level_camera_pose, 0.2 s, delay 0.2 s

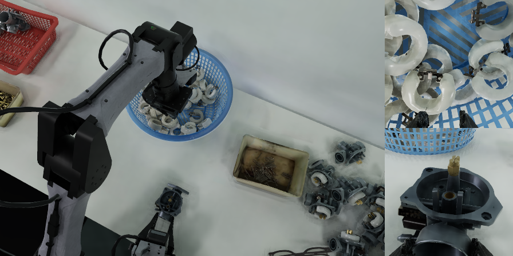R -75 733 72, 24 21 95, 97 -1 -25, 37. L -60 688 329, 5 99 -12, 89 -9 -44, 22. Camera 770, -1 92 39, 100 1 0
R481683268524521595597499475037 L485672332505599488589491456022

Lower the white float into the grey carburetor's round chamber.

R481683268524521595597500475034 L485675332501599490587494451022
